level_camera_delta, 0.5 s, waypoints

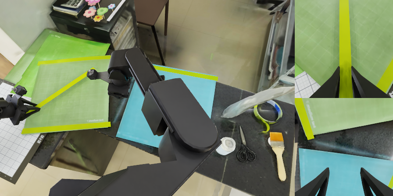R -128 611 330, -15 99 3, 11 -1 99, 54. L -480 677 296, 43 81 41, 67 2 -74, 18. Camera 721, -4 90 44, 100 5 0

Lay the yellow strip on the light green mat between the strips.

R513505488499505503501 L491499482501459497488
